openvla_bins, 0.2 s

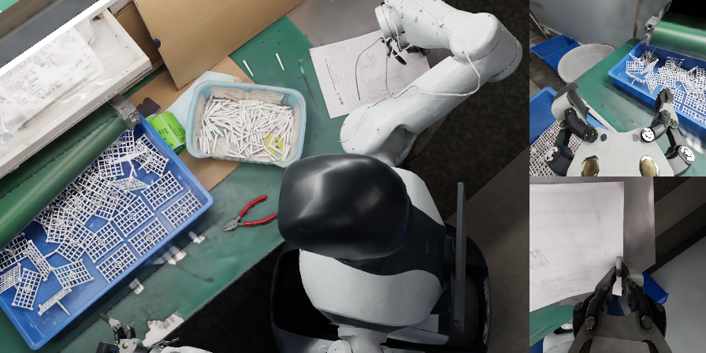R 413 -343 1789, 38 13 91, 88 -34 -32, 8. L -377 366 1446, -94 -17 29, 24 -94 24, 120. Camera 1694, 0 -27 -96

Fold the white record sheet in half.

117 127 113 137 156 120 0 128 128 128 128 128 128 255
